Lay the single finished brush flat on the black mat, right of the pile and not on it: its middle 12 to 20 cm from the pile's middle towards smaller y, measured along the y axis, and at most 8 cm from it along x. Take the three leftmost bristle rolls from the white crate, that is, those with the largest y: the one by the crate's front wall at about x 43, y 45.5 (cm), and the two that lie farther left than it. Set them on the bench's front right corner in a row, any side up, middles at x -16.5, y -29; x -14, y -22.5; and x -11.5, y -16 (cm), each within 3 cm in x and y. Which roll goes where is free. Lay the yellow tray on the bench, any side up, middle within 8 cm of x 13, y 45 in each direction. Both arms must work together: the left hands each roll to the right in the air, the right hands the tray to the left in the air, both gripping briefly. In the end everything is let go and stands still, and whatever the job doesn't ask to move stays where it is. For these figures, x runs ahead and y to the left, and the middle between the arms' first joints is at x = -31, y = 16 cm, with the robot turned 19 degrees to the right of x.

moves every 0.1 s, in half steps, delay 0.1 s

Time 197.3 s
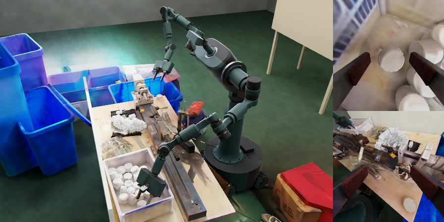C534 R482762732460563434425519564066e498662828 L467807491461583459428500569061e559718543

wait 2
L498504501
L496508502498500501500
L497510504
L501510502
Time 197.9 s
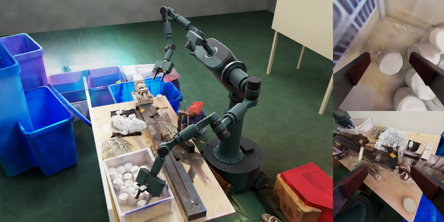C534 R482762732460563434425519564066e498662828 L466807491460582459428500569061e558719543

L500510500
L498510501
L498510501
L498508501
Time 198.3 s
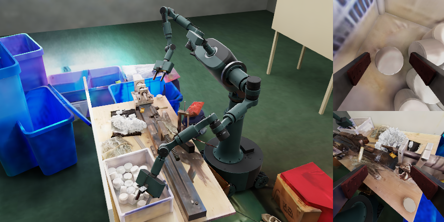C534 R482762732460563434425519564066e498662828 L466809491460582458428500569061e558721544

L498508501
L501506502
L501506502
L499506498
